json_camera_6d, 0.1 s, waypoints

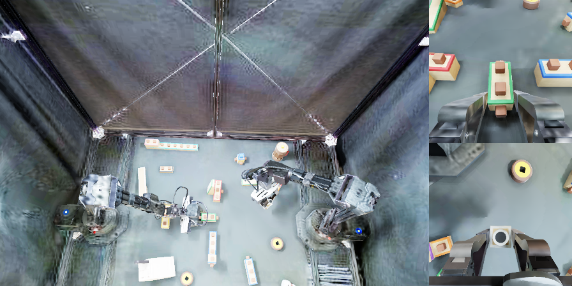R 224 254 1164, 10 76 64, -75 48 -46, 30. L -44 329 1209, 80 29 52, -4 90 -44, 31. Camera 1246, 2 -44 -90
{"right": {"position": [0.224, 0.254, 1.164], "rotation": [0.658, 0.430, -0.618, -0.746, 0.485, -0.457], "gripper": 0.030}, "left": {"position": [-0.044, 0.329, 1.209], "rotation": [0.598, -0.335, -0.728, -0.035, 0.897, -0.441], "gripper": 0.031}}

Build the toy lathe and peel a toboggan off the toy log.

{"right": {"position": [0.154, 0.285, 1.158], "rotation": [0.829, 0.489, -0.272, -0.524, 0.505, -0.686], "gripper": 0.000}, "left": {"position": [-0.052, 0.335, 1.222], "rotation": [0.630, -0.325, -0.705, -0.034, 0.896, -0.443], "gripper": 0.000}}
